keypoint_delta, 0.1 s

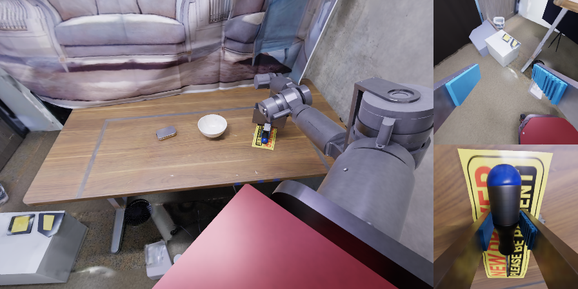R 236 725 707, 0 100 0, -96 0 27, 33. L -607 701 -47, -55 69 47, 64 0 77, 74. Base. Head -49 49. Camera 747, 0 75 66, 100 0 0

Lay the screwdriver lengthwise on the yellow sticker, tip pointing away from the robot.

R498499502519500497479499507 L500501500 B500500500 E501500
